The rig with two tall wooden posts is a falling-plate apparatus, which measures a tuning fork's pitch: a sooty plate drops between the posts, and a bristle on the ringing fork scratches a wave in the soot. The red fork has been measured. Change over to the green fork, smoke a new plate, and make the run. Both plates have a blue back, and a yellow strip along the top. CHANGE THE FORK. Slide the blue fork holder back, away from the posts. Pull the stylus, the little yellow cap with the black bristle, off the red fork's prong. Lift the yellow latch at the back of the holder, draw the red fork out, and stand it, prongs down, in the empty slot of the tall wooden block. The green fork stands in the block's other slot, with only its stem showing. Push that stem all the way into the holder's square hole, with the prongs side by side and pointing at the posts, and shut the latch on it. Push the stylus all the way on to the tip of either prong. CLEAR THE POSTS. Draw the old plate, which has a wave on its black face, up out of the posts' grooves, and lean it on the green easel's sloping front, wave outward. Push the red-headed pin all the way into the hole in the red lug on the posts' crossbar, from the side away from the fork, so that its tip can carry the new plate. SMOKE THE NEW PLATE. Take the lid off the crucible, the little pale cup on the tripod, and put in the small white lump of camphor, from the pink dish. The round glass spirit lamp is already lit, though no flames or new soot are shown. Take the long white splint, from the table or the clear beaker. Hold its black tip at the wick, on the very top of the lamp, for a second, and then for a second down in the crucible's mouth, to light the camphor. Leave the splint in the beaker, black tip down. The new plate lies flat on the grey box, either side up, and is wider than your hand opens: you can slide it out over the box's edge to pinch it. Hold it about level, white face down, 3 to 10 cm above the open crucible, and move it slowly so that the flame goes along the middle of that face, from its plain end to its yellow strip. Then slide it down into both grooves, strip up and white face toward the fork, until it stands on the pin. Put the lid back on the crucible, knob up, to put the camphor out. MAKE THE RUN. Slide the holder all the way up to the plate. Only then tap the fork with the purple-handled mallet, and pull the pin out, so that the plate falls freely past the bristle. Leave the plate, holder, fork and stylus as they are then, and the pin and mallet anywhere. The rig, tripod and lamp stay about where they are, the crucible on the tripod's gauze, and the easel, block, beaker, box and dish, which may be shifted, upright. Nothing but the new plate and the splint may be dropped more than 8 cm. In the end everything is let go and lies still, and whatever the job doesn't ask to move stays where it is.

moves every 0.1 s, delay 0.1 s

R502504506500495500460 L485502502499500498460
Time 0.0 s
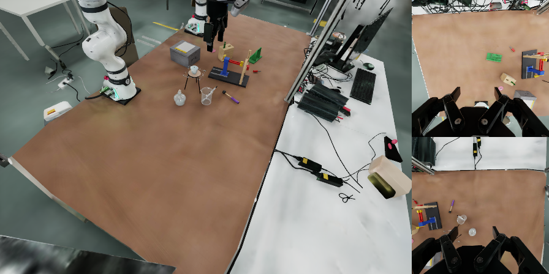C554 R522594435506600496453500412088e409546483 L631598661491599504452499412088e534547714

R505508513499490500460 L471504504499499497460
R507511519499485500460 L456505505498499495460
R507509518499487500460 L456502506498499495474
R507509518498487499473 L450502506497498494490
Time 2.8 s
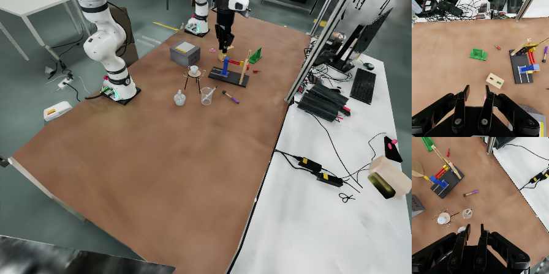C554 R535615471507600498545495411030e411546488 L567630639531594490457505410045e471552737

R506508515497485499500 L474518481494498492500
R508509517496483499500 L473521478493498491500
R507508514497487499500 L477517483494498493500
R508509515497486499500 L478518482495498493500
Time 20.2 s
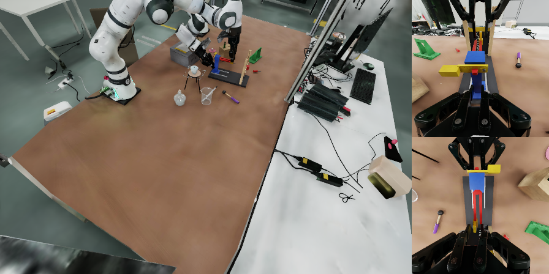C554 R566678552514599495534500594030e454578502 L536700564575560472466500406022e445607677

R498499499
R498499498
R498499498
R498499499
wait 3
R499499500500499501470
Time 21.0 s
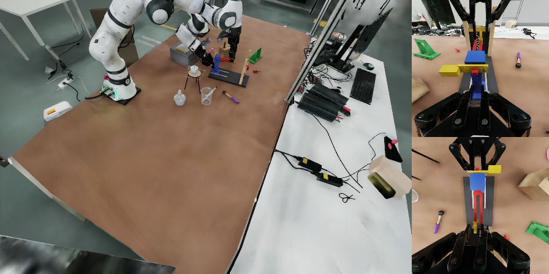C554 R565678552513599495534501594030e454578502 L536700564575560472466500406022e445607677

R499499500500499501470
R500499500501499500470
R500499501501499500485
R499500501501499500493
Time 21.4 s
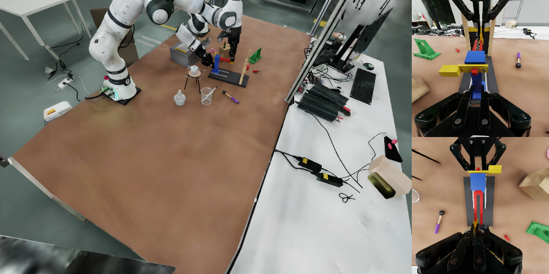C554 R565678551513599494534501594007e454578502 L536700564575560472466499406022e445607677

R499500501501499500493
R499500501501499500493
hold
hold
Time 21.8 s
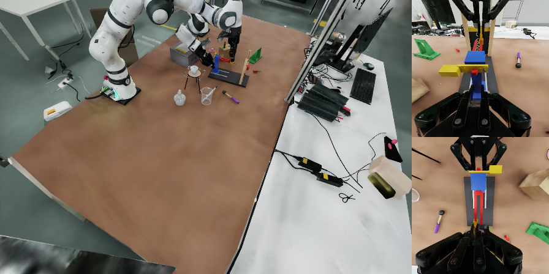C554 R565678551513599494533501594007e454578502 L536700564575560472466499406022e445607677

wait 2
R503500499
R506500498
R509501497
R512501497
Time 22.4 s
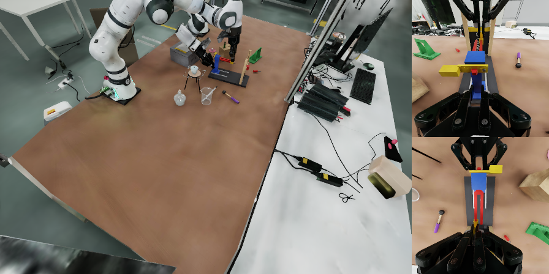C554 R566678551513599494533501594007e454579502 L536700564575560472466499406022e445607677

R515501497
R517503497
R519504496
R521505494
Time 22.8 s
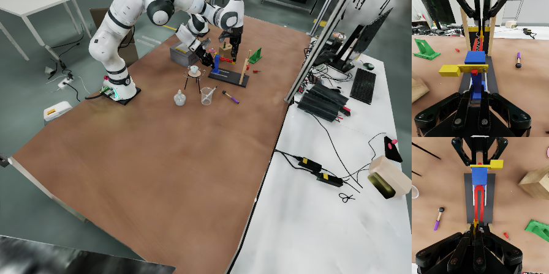C554 R570677549514599495533500595007e455580501 L536700564575560472466499406022e445607677

R512505483
R503504472
R494514466
R487523464500501500493
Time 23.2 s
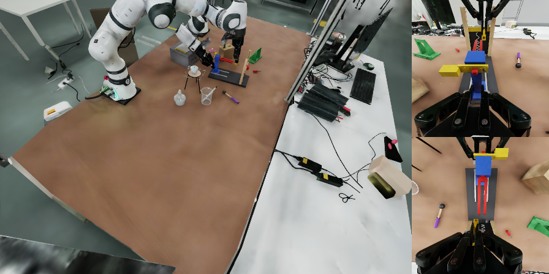C554 R572678544514599495533500594007e456582499 L536700564575560472466499406022e445607677

R482531466
R481525474
R479524473 L501501500500500500523
R480523471497500498493 L501501500500500500523
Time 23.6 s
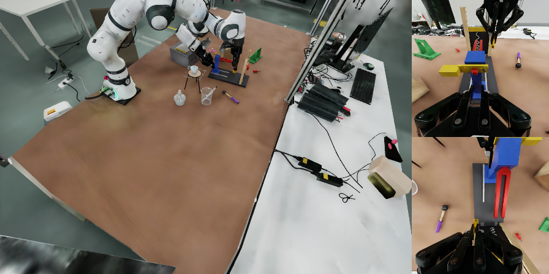C554 R569688536513599498534498594007e456581494 L536700564575560472466499406022e445607677

R480526467496500498493 L501501500501500500523
R482521470496500498493 L502500500501499500516
R482524470497501498493 L502497499
R483526470497501498493 L502496498
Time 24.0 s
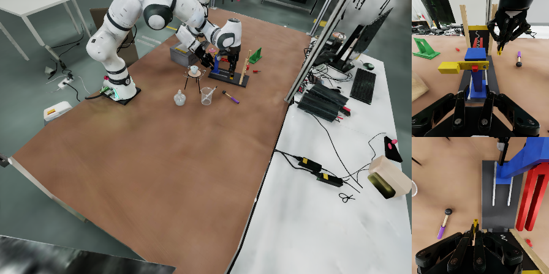C554 R565696529514599497533498594007e455580491 L536701564575560472465500406045e445608677

R484525472497501498493 L501495498
R488528479497501498493 L492489502
R492530487497502498493 L483483505
R496523493498502499493 L480481516
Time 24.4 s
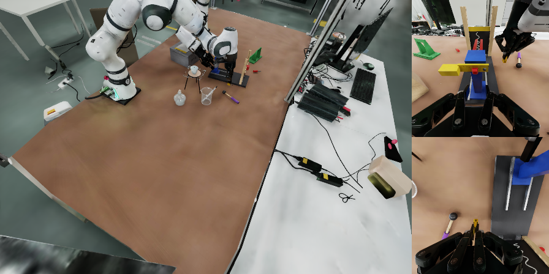C554 R562704522515599496532499595007e455580489 L535699564576559472466499406045e444608678

R499518497498502499493 L479480527
R502512499498502499493 L485483537
R503509498498502498493 L492485545502499503500
R504507498498502498493 L502487540502499504460
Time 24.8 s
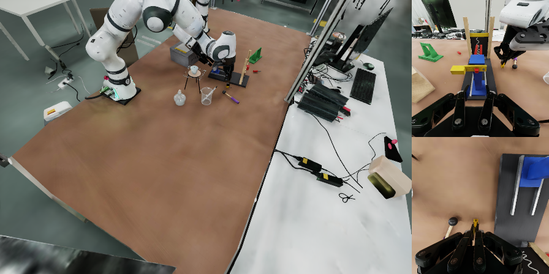C554 R560708522515599496532499595007e456581488 L531693569577557471466500406045e441605684

R504506498498502498493 L508488530502499504460
R503506498498502498493 L512490520502500505460
R503506498498502498493 L513491514503501505471
R503506498498503499493 L509489511503501504487
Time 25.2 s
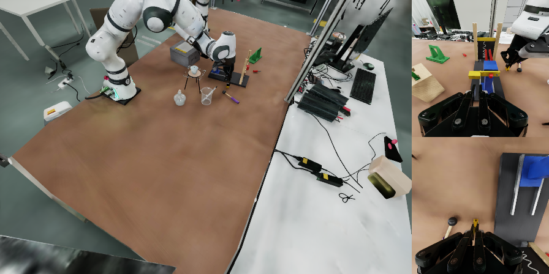C554 R561708522516599496532499595007e456581489 L535689574578556472467498406004e440602687

R502505498 L506488509504502504495
R502503499 L501485507504502504500
R503501500 L498482507504502504500
R502501500 L496481507504502504500
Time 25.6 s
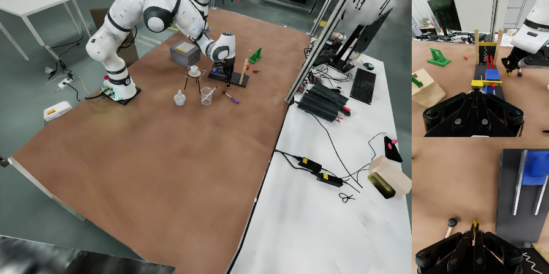C554 R561709522516599494534500594007e456582489 L537683573578556471467497406000e441599688

R502501499 L495479508505502504500
R502500499 L494479507505501504500
L494479505505501503500
L494476499504502503500
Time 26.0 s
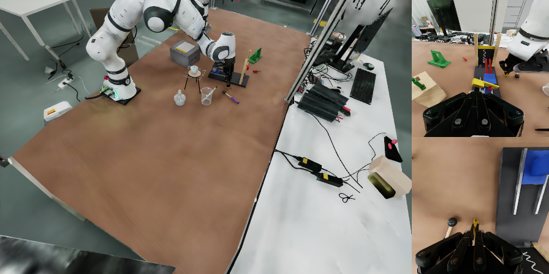C554 R561709521516599494534500594007e457582490 L536679572577558472468497405000e441596689

L494476494504502502500
L492482492505502502500
L491488490506502502500
L490491488506502502500
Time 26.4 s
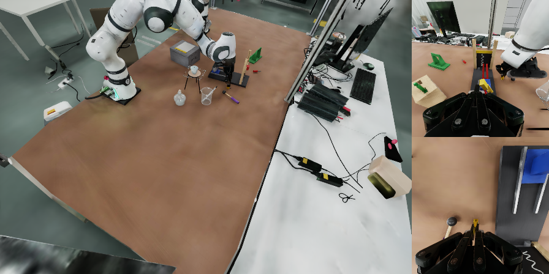C554 R562709521516599494535500594007e457582489 L535672569576558471467496406000e442594689

L492492487505501502500
L495495490505501502500
L499497494505501501500
L501499497505502501500
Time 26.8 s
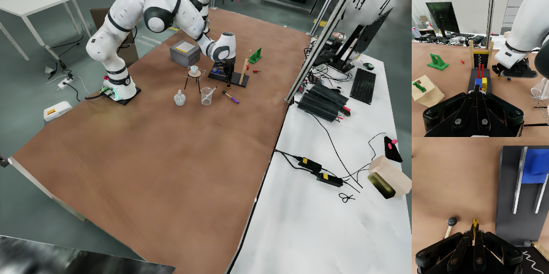C554 R562709521516599494535500594007e457582489 L532671566576558471467496406000e442594689

L502500500505502501500
L499502509505502501500
L496503517505502501500
L487511520504501502500
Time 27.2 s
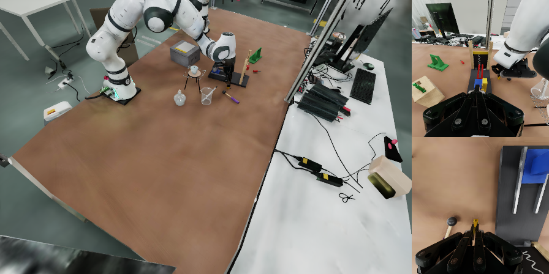C554 R562709521516599494535500594007e457582489 L532671566576558471467498406000e442594689

L478518523504501502500
L478529519504501502500
L482537514503500502500
L493541507
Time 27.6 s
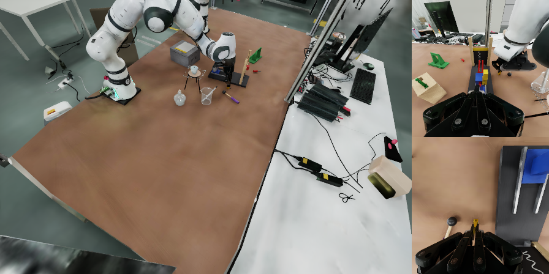C554 R562709521516599494535500594007e457582489 L526676569575559472465500406000e441594690

L503539501
L509534495
L510525491
L509521488498500499540
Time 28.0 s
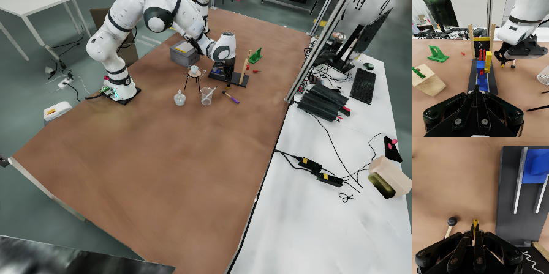C554 R561709521516599494535500594007e457582489 L526686571575561474466501406000e441596688

L507519488498500499540
L505518490498500499540
L504517491498500499532
L503515492498500499520
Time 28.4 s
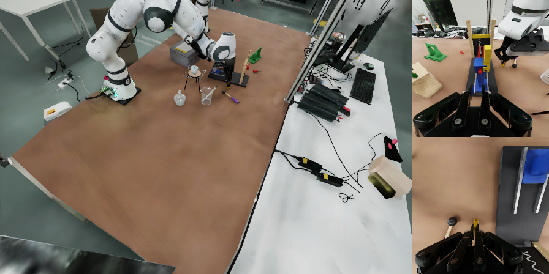C554 R561709521516599494534500594007e457582489 L528690569575561474466501406042e442599685

L503514492498500499507
L504514492
L504514492
L503512493
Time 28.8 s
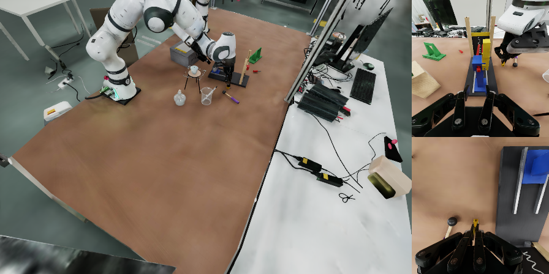C554 R561709521516599494534500594007e457582489 L529693568575561474466502406045e442601684

L503510494
L502507494
L501506495
L501506495
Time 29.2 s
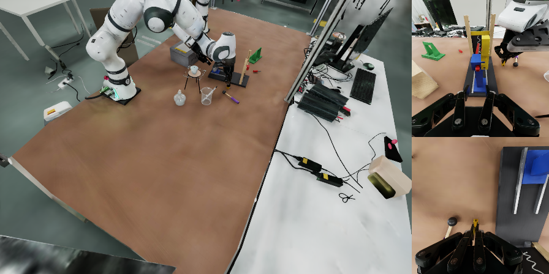C554 R561709521516599494534500594007e457582489 L529694567575561474466501406045e443603683

L501506496
L501505497
L501504497
L501502498
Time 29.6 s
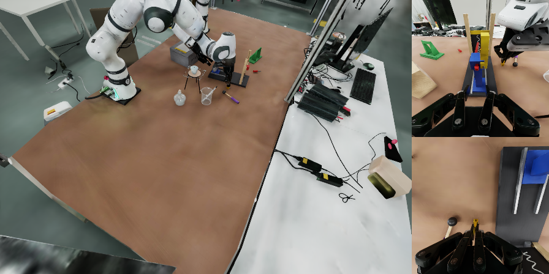C554 R561709521516599494534500594007e457582489 L529695566575560473466500406045e442604682

hold
hold
hold
L499498501
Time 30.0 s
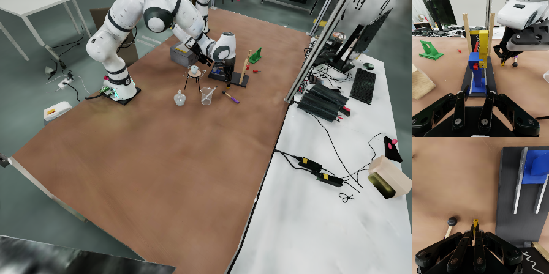C554 R561709521516599494534500594007e457582489 L530695566575560473466500406045e442605682

L499498501
L499498501
L499498501
L499498501
L499498501
R500500501500500500523 L507504499
R500500501500500500523 L514509496
R500500501500500500523 L518513495
R500500501500500499513 L520517493
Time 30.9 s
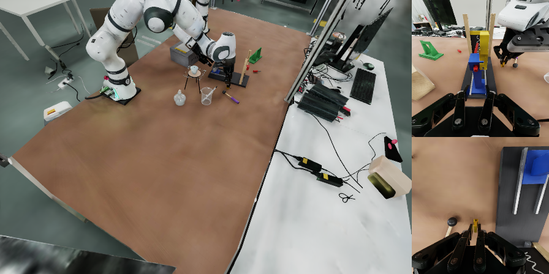C554 R561710521516599494534500594029e457582489 L532696565575560473467499406045e443605680

R498486501 L518517493
R496472502 L515516492
R494457503500500499518 L511513493
R491446503499500500518 L507511494
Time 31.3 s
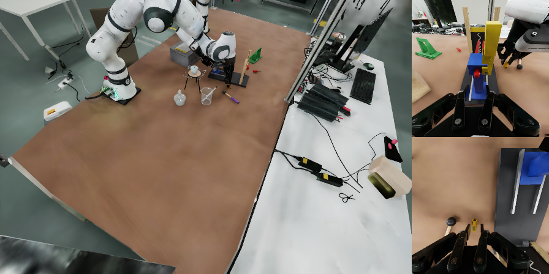C554 R562707523517598496534498594030e456581489 L537699564575561473468498405045e446606677

R488454500499500501518 L504508495501502498500
R485454503499500503506 L502506496501502498500
R484456507499500503500 L501505497
R485454511500501504500 L501505497
